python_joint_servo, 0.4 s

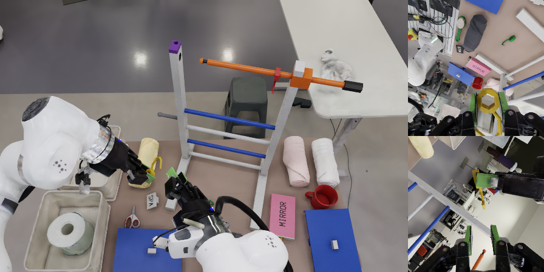R joints 17 -35 31 -127 -46 161 -59, 353 58 516, 87 43 -26, -7 61 79, 32. L joints -24 -25 4 -106 -27 94 -141, 386 143 459, -1 -50 -87, 87 43 -26, 34. Camera 3 -10 1233, 55 0 -84, -1 -100 0
right.servo_j([0.303, -0.602, 0.538, -2.222, -0.807, 2.817, -1.030])
right.gripper.move(0.032)
left.servo_j([-0.424, -0.428, 0.069, -1.850, -0.472, 1.633, -2.454])
left.gripper.move(0.034)

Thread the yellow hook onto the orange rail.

right.servo_j([0.287, -0.588, 0.574, -2.208, -0.853, 2.813, -1.071])
left.gripper.move(0.000)
